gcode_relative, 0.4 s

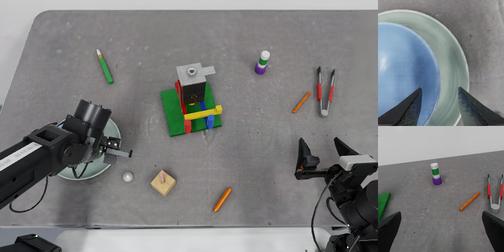R 243 -286 142, 97 12 -22, 9 -98 -16, 84. L 269 227 70, 43 5 -90, -18 -97 -14, 35. Camera -9 14 713, 46 -1 -89, -1 -100 0

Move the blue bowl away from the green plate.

T2 G91 G1 X1.4 Y0.4 Z-2.3 A0.0 B0.0 C0.0 S34.0
